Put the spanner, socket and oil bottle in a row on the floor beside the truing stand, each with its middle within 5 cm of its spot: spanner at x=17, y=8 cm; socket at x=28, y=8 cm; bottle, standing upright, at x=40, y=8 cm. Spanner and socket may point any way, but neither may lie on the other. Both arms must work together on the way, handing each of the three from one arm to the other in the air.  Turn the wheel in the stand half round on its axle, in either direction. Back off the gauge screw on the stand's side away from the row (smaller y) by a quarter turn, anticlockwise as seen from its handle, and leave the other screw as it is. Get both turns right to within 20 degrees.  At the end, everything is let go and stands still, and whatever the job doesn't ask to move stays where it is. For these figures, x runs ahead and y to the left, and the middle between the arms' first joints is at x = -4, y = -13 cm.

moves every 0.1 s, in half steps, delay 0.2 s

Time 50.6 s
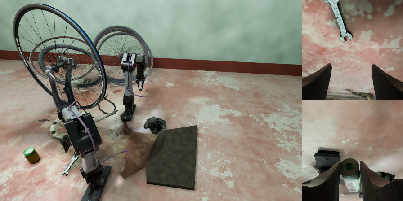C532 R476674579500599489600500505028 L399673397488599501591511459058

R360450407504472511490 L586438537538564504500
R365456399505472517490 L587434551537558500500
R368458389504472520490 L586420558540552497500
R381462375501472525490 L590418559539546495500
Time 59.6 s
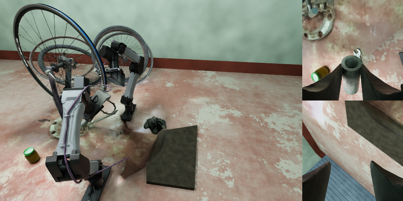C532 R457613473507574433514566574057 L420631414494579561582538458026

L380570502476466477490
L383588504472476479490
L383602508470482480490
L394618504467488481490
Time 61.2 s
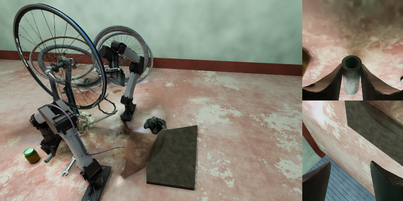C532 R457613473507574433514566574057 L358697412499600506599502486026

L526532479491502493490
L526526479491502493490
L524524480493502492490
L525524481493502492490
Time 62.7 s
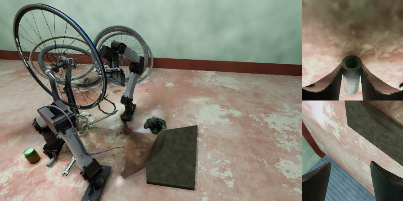C532 R457613473507574433514566574057 L361702410501600503599499485026

L504502499499500498527
L500498504
L500498504
L500496504
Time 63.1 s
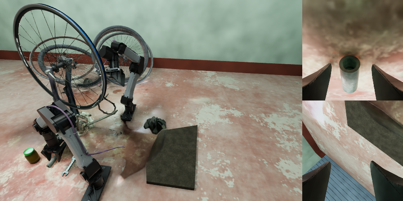C532 R457613473507574433514566574057 L361703409502600501599498485058

L500498504
L500486504
L500474504
L495446504
L487420510504500505500
L478398515508500510500
L474384517512500515500
L474394517512500515500
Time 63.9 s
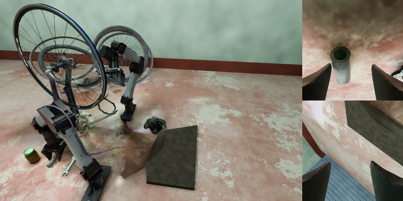C532 R457613473508574433515566574057 L364697407508600497599492485058

L476410516512500515500
L481440512509500512500
L487456510508500510500
L487462510508500510500
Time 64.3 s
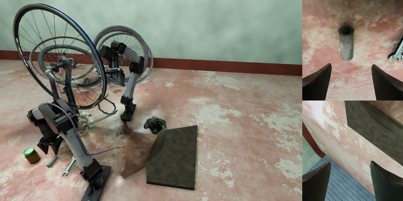C532 R457613473508574433515566574057 L362687408506600498599494485058

L487464510508500510500
L487464510509500512500
L487464510508500510500
L488468507508500510500
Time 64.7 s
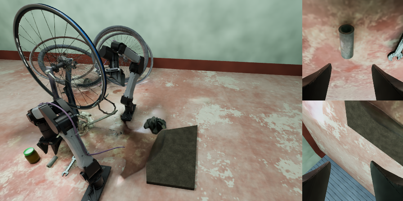C532 R457613473508574433515566574057 L362686408505600499599494485058

L491480506507500506500
L498494501
hold
hold
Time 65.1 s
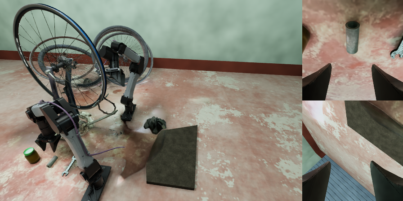C532 R457613473508574433515566574057 L361682409501600502599499485058

hold
hold
hold
hold
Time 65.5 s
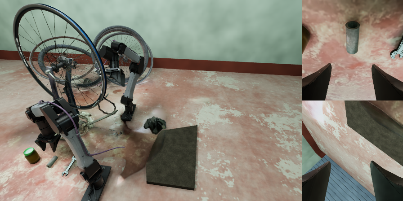C532 R457613473508574433515566574057 L361682409501600502599499485058

hold
hold
hold
hold
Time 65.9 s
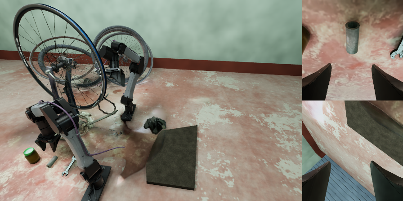C532 R457613473508574433515566574057 L361682409501600503599499485058

hold
hold
hold
hold
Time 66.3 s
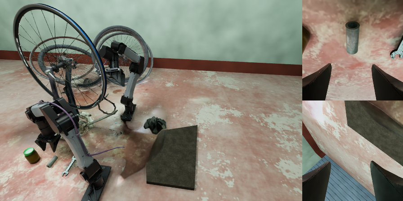C532 R457613473508574433515566574057 L361682409501600503599499485058

hold
hold
hold
hold
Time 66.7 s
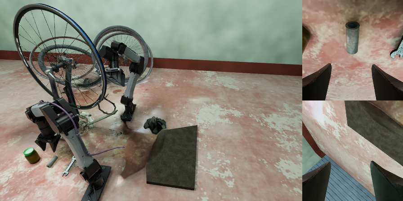C532 R457613473508574433515566574057 L361682409501600503599499485058

done
